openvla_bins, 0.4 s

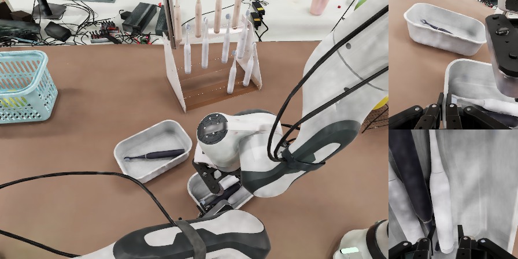R 145 141 809, 31 40 86, -52 -69 51, 32. L 22 225 713, -35 -23 91, 77 -63 14, 8. Camera 769, 0 -59 -80

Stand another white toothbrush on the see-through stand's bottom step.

128 131 131 128 128 128 93 128 128 128 128 128 128 0
